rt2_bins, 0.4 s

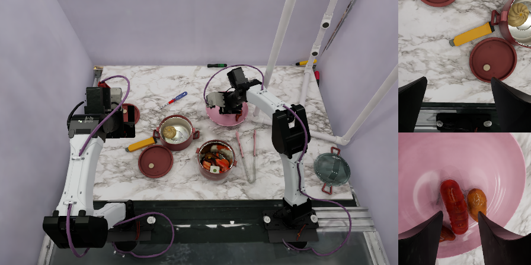R 488 -111 41, 28 34 -90, 94 10 33, 49. L 259 310 225, 57 1 -82, 2 -100 0, 86. Camera -169 51 972, 49 -2 -87, -1 -100 1

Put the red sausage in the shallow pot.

0 128 128 128 128 127 128 113 128 128 128 128 128 128 0
